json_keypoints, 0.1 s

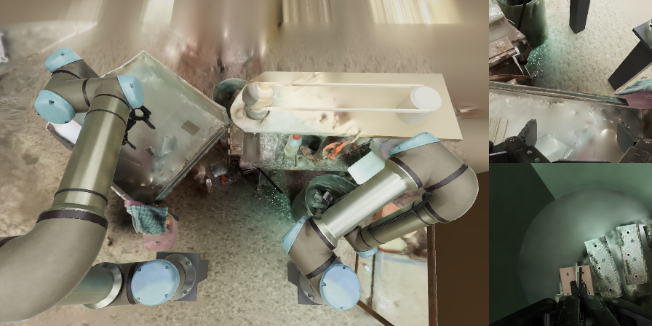R 290 -392 178, -2 17 -98, 78 -61 -12, 3. L 444 361 709, -24 -34 -91, -86 52 3, 88. Camera 77 0 1461, 35 2 -94, 2 -100 -1
{"right": {"points": [292.4, -412.7, 295.9, 281.4, -385.1, 179.0, 299.1, -398.9, 176.3]}, "left": {"points": [473.0, 401.7, 817.8, 398.1, 388.3, 710.5, 490.1, 332.8, 707.1]}}

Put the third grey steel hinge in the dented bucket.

{"right": {"points": [292.4, -412.8, 295.1, 282.5, -385.9, 178.1, 298.1, -398.2, 175.7]}, "left": {"points": [473.2, 401.8, 817.7, 398.1, 388.2, 710.6, 490.2, 332.8, 707.0]}}
